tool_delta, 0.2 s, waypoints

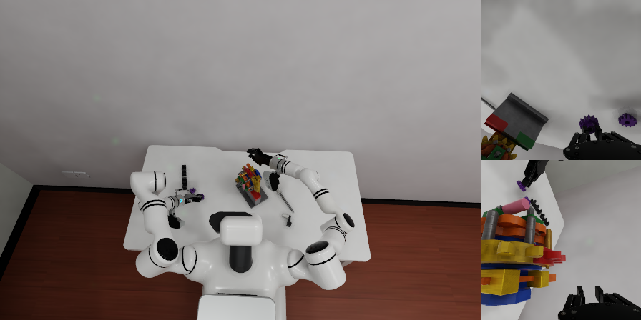R 28 1120 682, -71 40 58, -25 -91 33, 23. L -223 1289 541, 47 75 47, -88 34 34, 15. Camera 1373, -1 87 50, 100 2 0

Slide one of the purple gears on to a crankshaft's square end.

R500500500500500500501 L496483502505489484485
